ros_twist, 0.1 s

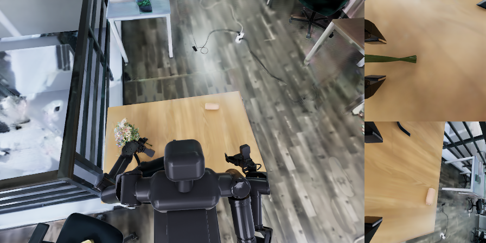R 256 -317 300, 79 24 -57, 27 -96 -2, 107. L 458 285 35, 50 -13 -85, -69 54 -49, 51. Camera -156 6 1469, 48 -2 -88, -6 -100 -1

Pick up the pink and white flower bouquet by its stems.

right_twist: {linear: {x: 0.000, y: 0.000, z: 0.000}, angular: {x: 0.00, y: 0.00, z: 0.00}}
right_gripper: {position: 0.107}
left_twist: {linear: {x: 0.008, y: 0.000, z: -0.018}, angular: {x: 0.00, y: 0.00, z: 0.00}}
left_gripper: {position: 0.050}
